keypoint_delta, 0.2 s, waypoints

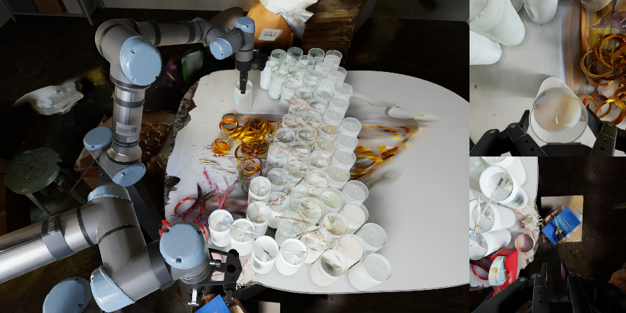R -84 779 153, 0 100 0, -10 0 -100, 26. L 42 900 1025, 0 100 0, -9 0 -100, 88. Camera 1040, 0 82 57, 100 0 0

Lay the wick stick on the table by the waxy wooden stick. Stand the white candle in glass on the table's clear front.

R500500500500500504500500495 L500502500502499527498499473
